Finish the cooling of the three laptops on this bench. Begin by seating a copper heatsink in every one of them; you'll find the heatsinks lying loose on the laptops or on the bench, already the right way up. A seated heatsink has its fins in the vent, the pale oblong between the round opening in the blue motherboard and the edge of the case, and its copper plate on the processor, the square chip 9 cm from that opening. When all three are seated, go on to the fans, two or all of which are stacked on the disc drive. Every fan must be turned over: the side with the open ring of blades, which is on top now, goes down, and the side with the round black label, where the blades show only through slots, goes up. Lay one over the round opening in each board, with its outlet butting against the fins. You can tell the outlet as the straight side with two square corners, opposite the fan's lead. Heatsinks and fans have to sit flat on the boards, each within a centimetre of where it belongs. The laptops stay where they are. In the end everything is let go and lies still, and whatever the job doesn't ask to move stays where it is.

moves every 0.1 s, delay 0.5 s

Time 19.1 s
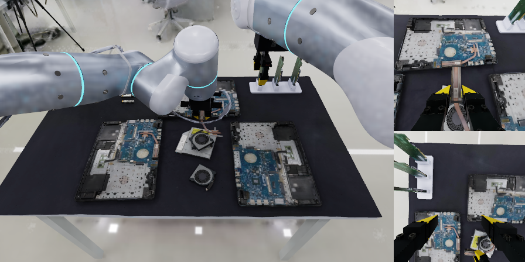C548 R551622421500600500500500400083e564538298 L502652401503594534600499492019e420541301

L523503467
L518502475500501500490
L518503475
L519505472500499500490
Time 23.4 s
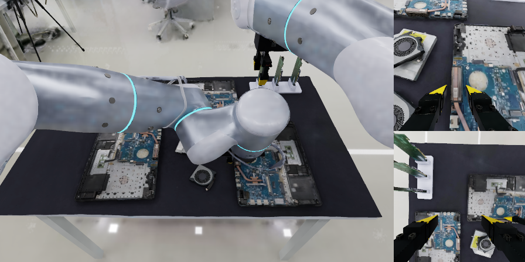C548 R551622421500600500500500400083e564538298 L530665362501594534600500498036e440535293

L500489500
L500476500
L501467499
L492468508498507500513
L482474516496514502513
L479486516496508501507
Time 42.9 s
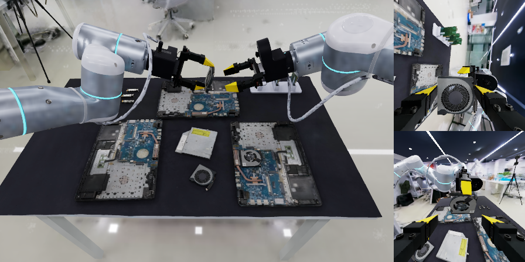C548 R519607399403525501503508600083e646565296 L507605403597525497525403508069e378562304

L500497500
R500498501 L500497501
L499499501
L498499502
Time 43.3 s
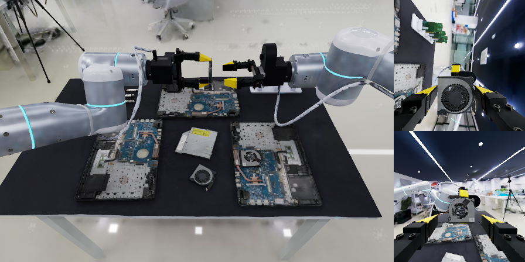C548 R518605401400503502502510599083e649575298 L508603403600502498502400509069e373572306

L498499502
hold
hold
hold
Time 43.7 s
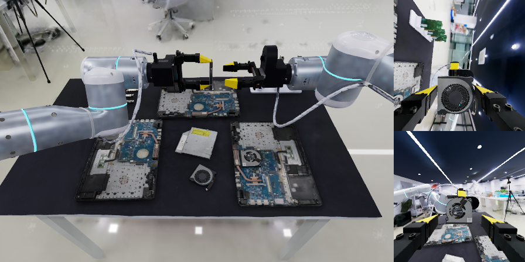C548 R518605401400501502502510599083e650578299 L508603403600500497500401510069e373574306

hold
R488501500
R476501500
R470500497
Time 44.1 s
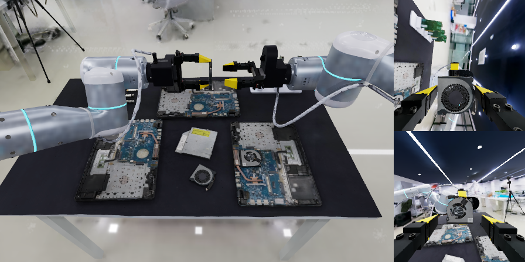C548 R518605401400500502502510599083e649578299 L508603403600500498500401510069e372575306

R472500497
R481500498
R488500499
R494500500500500500460
R497500500500500500460
R499500500500500500460
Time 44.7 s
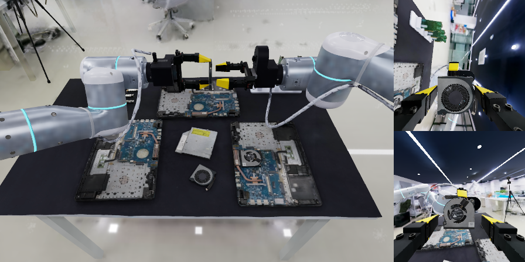C548 R510605402400500502502510599083e646579302 L508603403600500498500401510069e372575306

R499500500500500500460
R499500500500500500460
L500500500500500500516
L501500499500500500516
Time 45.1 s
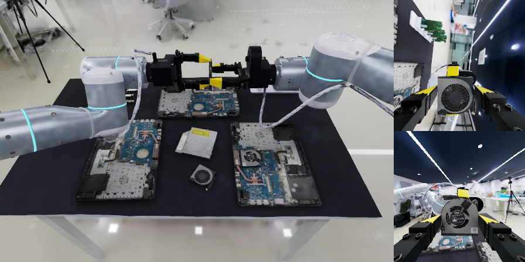C548 R507605402400500502502510599070e644579303 L508603403600500498500401510069e372575306

L501500499500500500513
hold
hold
hold
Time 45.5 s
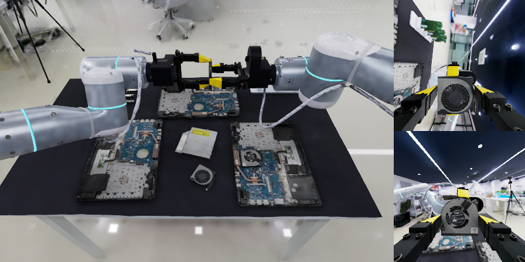C548 R507605402400500502502510599070e644579303 L508603403600500498500401510071e372575306

hold
R506500500 L493500500
R513500500 L486500500
R501508495500500495490 L474494502
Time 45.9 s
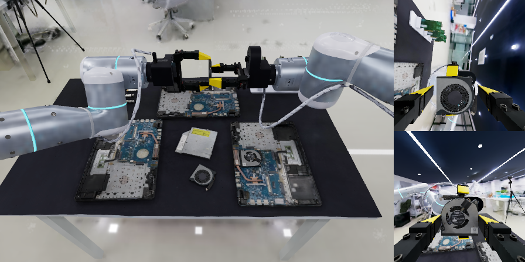C548 R507605402400500502502510599070e644579303 L508603403600500498500401510084e372574306

R487516490501500490490 L466488502
R473518482501498487490 L462485503
R477511483501498491490 L471490503
R477509485502498491490 L474488502
R475513487501499489490 L472483500
R469514483501498488490 L467479502
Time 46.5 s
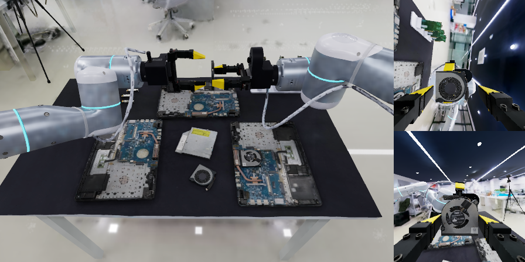C548 R508609401400507503504510599070e643577303 L501600403600499497500401511084e369573304

R475509484501497491490 L474484504
R475510485501497491490 L474484504
R473514488501499489490 L472480501
R467516483501498487490 L467477503
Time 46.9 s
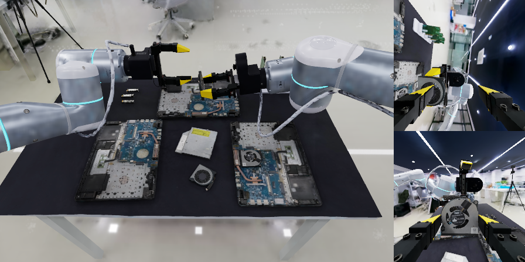C548 R498615397402521503505509599070e637570305 L490594403600499497500401511084e364569299

R473512483501497491490 L474483504
R474512485502497491490 L475483503
R474516488501498489490 L473480500
R468518484501497487490 L467476503
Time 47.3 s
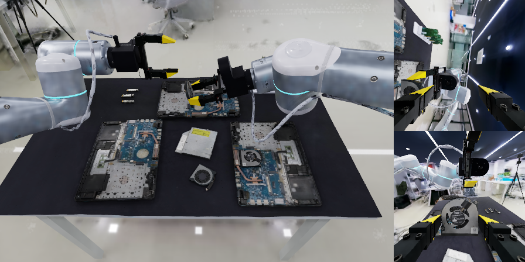C548 R491618394405532502505508600070e630563306 L482588403600499497500401511084e361565295

R474513486501498490490 L474482504
R474515487502498490490 L477485504
R473519487501498487490 L478484501
R470520485501497486490 L476483502
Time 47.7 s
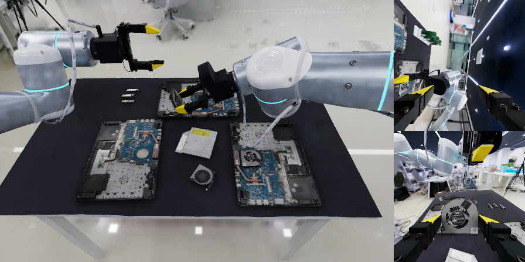C548 R481623390411545501504507600070e619557307 L472581403600500497500401511084e358562291

R469521485502497485490 L478486503
R470523487502498484490 L481489502
R476519489502498487490 L487492501
R477520490502497485490 L493496501
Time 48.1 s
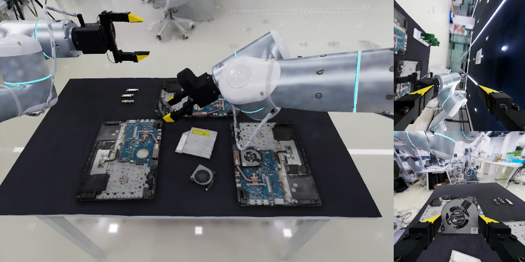C548 R470630385420560500504506600070e603550307 L462573404600500497500401511084e356559288

R477525491502498482490 L498499500
R476525492503497480490
R477525490502497480490
R485514496502498489490
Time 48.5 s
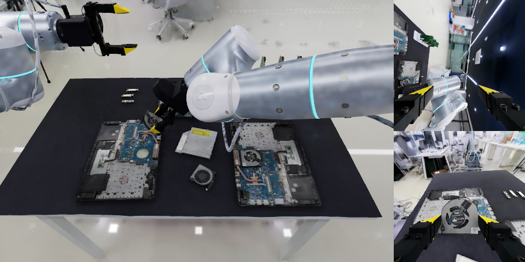C548 R459638380433574499503505600070e585545305 L455568404600500498500401511084e355558286

R488513498503498488490
R494516499502499484490
R491510498502498489490
R490509498502498489490
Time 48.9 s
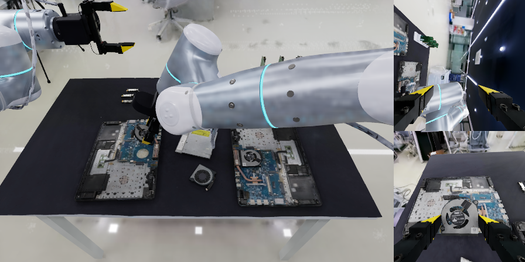C548 R452648377455589498502504600070e567544301 L454568404600500498500401510084e354558285

R495511500501499485490
R493508500502499489490
R492506500502499488490
R498507500501499483490
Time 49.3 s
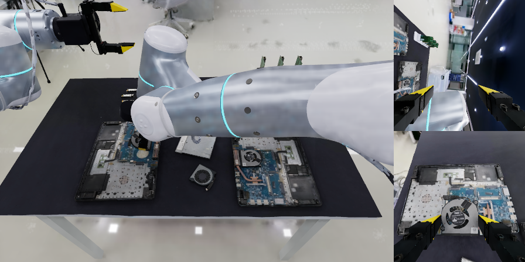C548 R449653376470595498500501600070e554546298 L454568404600500498500401510084e354558285

R493503502502499489490
R491503501502499497490
R498505501
R501506502
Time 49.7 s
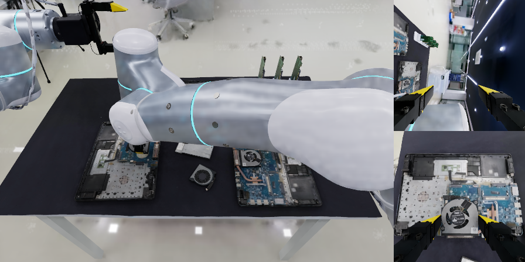C548 R449657375489599498499502600070e544550295 L454568404600500498500401510084e354558285

R501507501
R502506501
R502504501
R502503501
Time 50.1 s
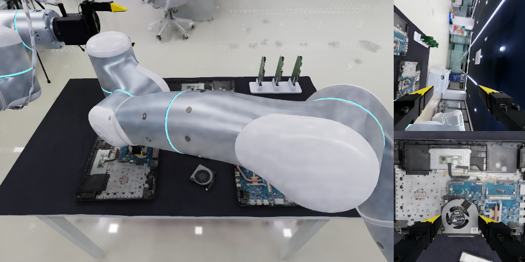C548 R447658375498600500498500600070e537553294 L454568404600500498500401510084e354558285

R502502501
R502502501
R502502501
R502501501
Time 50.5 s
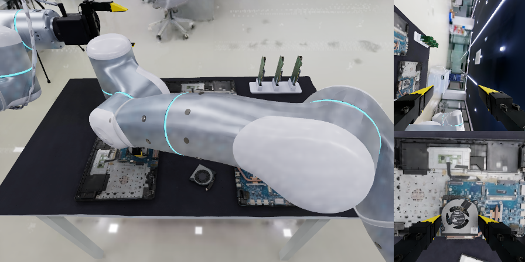C548 R447659375498600500498500600070e536554294 L454568404600500498500401510084e354558285

hold
hold
hold
hold
R501508500
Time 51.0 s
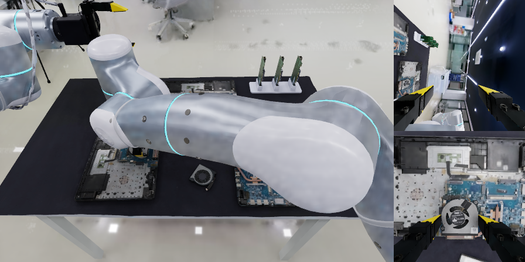C548 R448660375499600500498500600070e536555294 L454568404600500498500401510084e354558285

R502515501
R503518500
R503517498
R504509499
R506503500
R504500501500500500515
R502499501500500500515
R500499501500500500512
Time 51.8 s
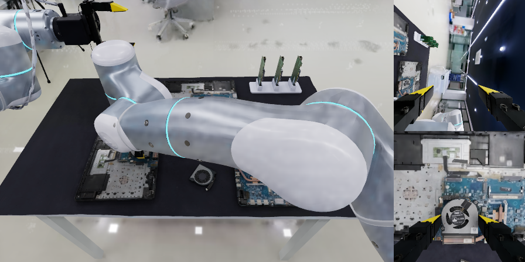C548 R448665376498600500498500600070e536556295 L454568404600500498500401510084e354558285

hold
hold
hold
hold
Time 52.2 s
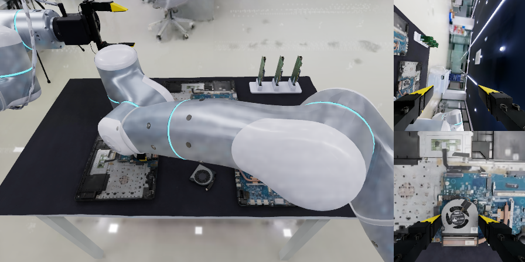C548 R449666376499600500498500600076e537556295 L454568404600500498500401510084e354558285

R500494500
R500490499
R499478499
R498467499
R508465499
R520468499
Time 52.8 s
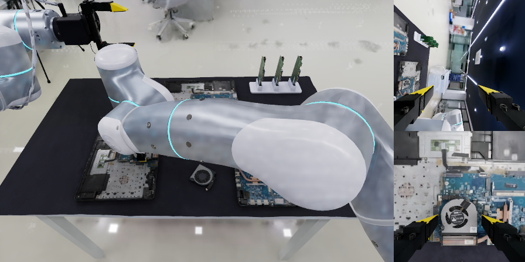C548 R450666376499600500498500600083e537556295 L454568404600500498500401510084e354558285

R530473497
R523481498
R523481498
R527479497
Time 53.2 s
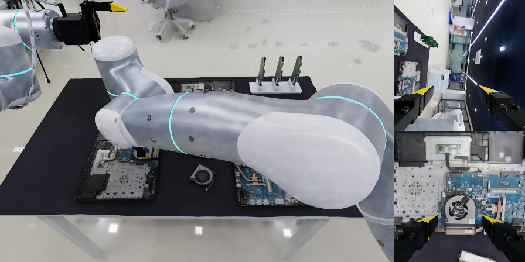C548 R451657376499600500498500600083e540551294 L454568404600500498500401510084e354558285

R532476497
R523480499
R523480499
R527479497
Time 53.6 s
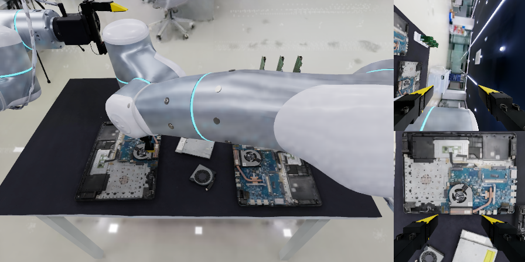C548 R461650375499600499498500600083e548542292 L454568404600500498500401510084e354558285

R532476497
R524480499
R524481498
R528480496
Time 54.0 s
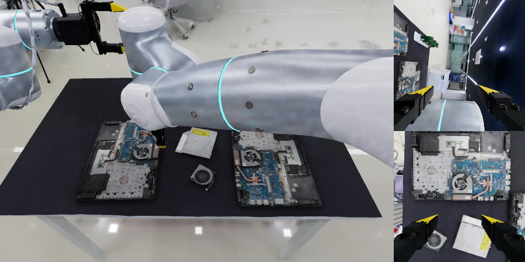C548 R471643374499600499498501600083e557535290 L454568404600500498500401510084e354558285

R532477496
R523481499
R523481498 L506505494502502504500
R527480496 L512510488503503509500
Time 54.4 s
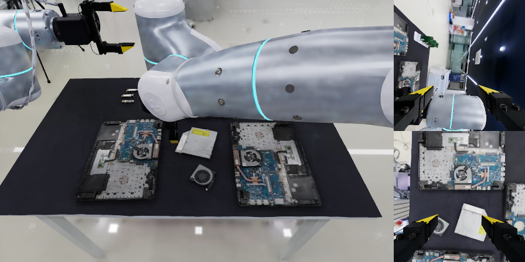C548 R481637373499600500498500600083e565529287 L454568404600500498500401510084e354558285

R531476497 L515510485504503510500
R523481499 L511504489503503507500
R523481498 L513509485502503508500
R528480496 L517517481503503510500
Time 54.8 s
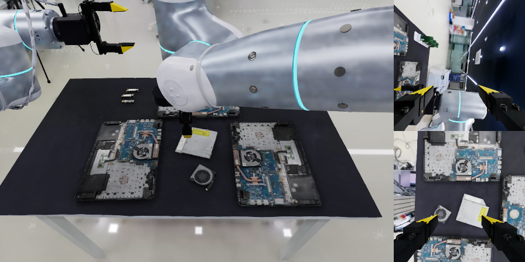C548 R492630372499600500498500600083e574524284 L455569403600502497503400509084e355557285

R531476497 L522520477504503510500
R522481498 L517513482503503507500
R522482498 L517514481502503507500
R527481496 L518519481503503509500
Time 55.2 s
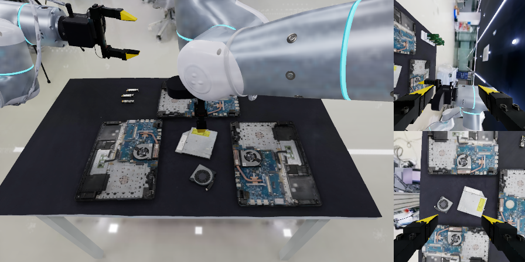C548 R502623371499600500498500600083e583520281 L460574398599515493515401504084e356554284

R532477497 L522523476503504511500
R523481498 L516515482502503508500
R522481498 L515515483502503507500
R527480496 L516521483503503509500
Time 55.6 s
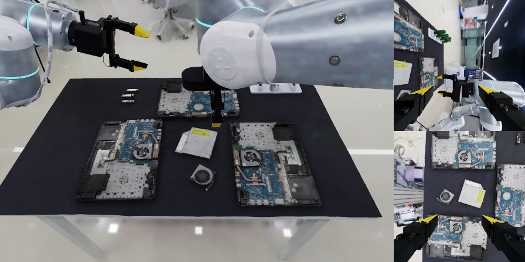C548 R512617370499600499498500600083e592517277 L466581391596527491527404499084e357550282

R531477497 L521525478503504510500
R522482498 L517516483502503507500
R522482498 L515517483502503507500
R527481496 L515523484504503510500
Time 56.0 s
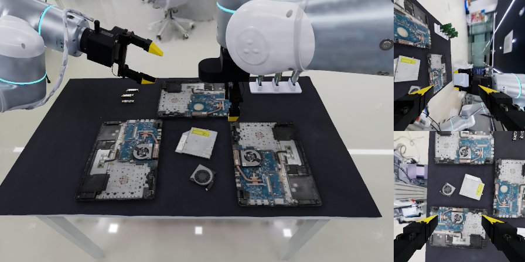C548 R521611369499600500498500600083e599516273 L472588385592538488538408494084e358548281

R530477497 L519527479503504511500
R522482499 L516517484502503507500
R522482498 L516520484502504507500
R527480497 L515527484503504509500
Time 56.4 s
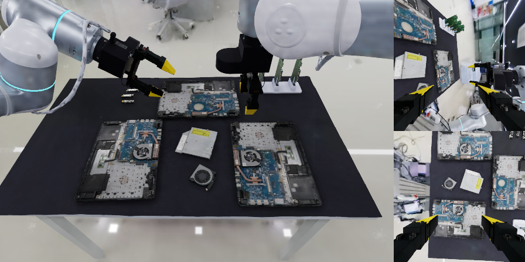C548 R532604368499600500498500600083e608515269 L478596378586550486549413489084e360545281

R530476498 L519529481503504510500
R521481499 L515521484502503507500
R515485500 L515521485502504507500
R514488498 L514528485503503509500
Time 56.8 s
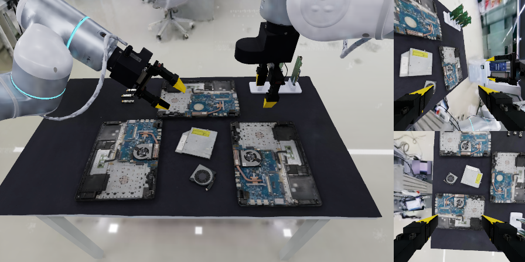C548 R543597367499600499498501600083e616515265 L484606372577563486560422482084e363543281

R515487499 L517531483503504510500
R511489499 L514523485501504507500
R504493500 L513523487502504508500
R500497500 L512529488504503510500
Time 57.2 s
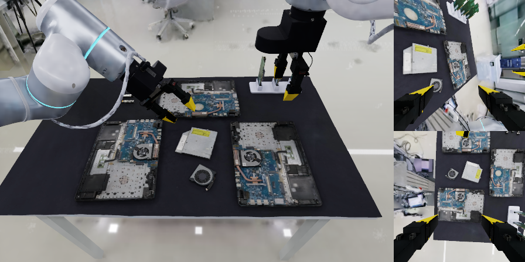C548 R552591366499600499498501600083e622515261 L489616366568572486568431476084e367542283

L516532485504504511500
L512522488501504507500
L511523489502504508500
L509530492504504512500
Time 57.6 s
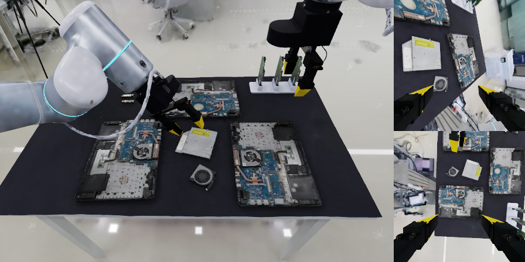C548 R557588366499600500499500600083e625516260 L493626361558581487575441471084e372541286

L511527489503505511500
L512526490504505512500
L508527493505505513500
L508520493503505510500
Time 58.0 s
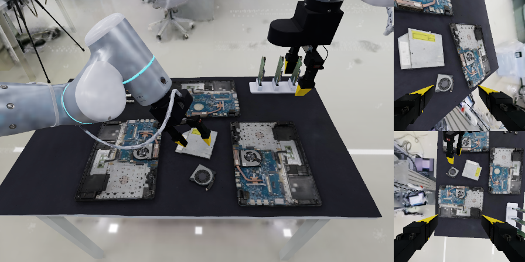C548 R557588366499600500498500600083e625516259 L496637358546588489581453465084e378540290

L507517494503505511500
L504516497504504512500
L507513497504504511500
L506507498502503506500
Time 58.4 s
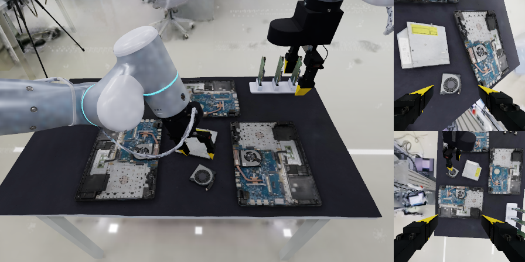C548 R557587366499600500498500600083e625515259 L499646355532594491585468459084e386539293

L504506499503504507500
L500508499504504511500
L504506498504504511500
L506504499503503506500
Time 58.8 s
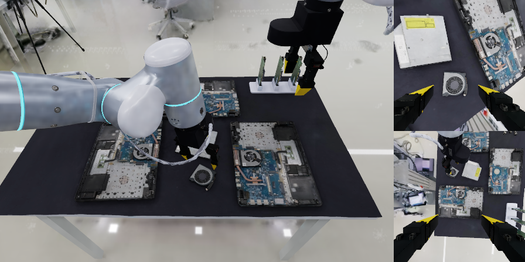C548 R557587366499600500498500600083e625515259 L500654353516599495587484453084e396537295

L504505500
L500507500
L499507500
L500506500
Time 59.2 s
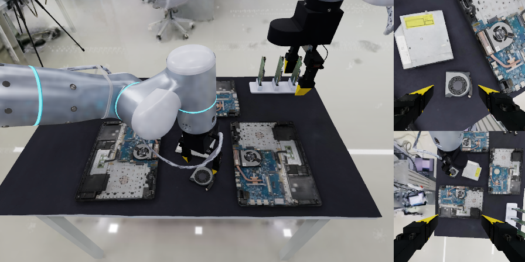C548 R557587366499600500498500600083e625515259 L500657352501600499586498448084e404535295

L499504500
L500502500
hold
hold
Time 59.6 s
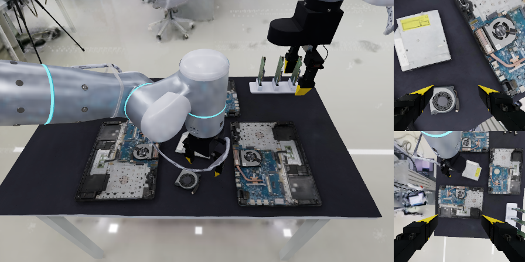C548 R557587366499600500498500600083e625515259 L501659352500600501585500447084e408535295

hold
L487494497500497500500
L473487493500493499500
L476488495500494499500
